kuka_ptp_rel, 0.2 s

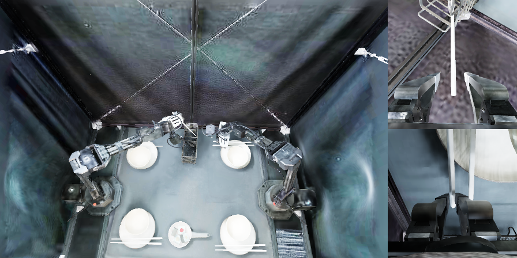R joints -52 18 13 19 48 -61, 324 -152 46, 2 30 -95, -100 5 -1, 6. L joints 37 10 8 48 35 73, 394 90 207, 73 -28 -62, -13 84 -53, 39. Camera -206 5 1248, 45 -1 -89, 2 -100 2

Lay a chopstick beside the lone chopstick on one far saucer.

R: PTP_REL {A1 0.03, A2 0.21, A3 -0.39, A4 -0.25, A5 0.47, A6 0.24}
R: GRIP(21.0)
L: PTP_REL {A1 -0.06, A2 0.07, A3 0.03, A4 0.13, A5 -0.13, A6 -0.41}
L: GRIP(0.0)
